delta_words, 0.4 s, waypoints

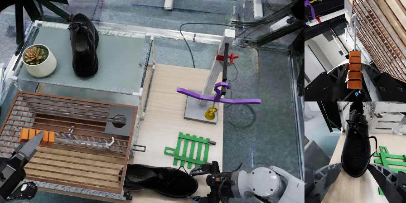R 136 892 139, -76 65 10, 13 1 99, 69. L -294 616 215, 31 35 88, -59 80 -12, 29. Camera 928, 0 89 46, 100 0 0

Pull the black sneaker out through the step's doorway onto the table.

R right 53 near 7 cw 1 close 40 L left 26 down 34 away 27 tipnear 24 ccw 11 tipright 13 close 29
